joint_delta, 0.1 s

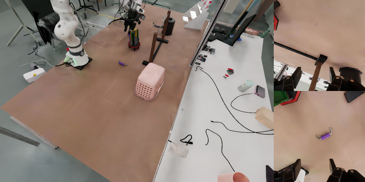R joints 23 7 27 -112 -15 92 -5, 343 -217 273, -12 -45 -89, 87 -47 13, 63. L joints -46 -7 -23 -155 72 137 25, 283 181 172, 70 6 -71, -35 90 -26, 60. Camera 861 -1149 871, -22 54 -81, 89 44 6

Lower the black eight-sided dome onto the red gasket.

R468425483423527543470499 L524451540467466551545500
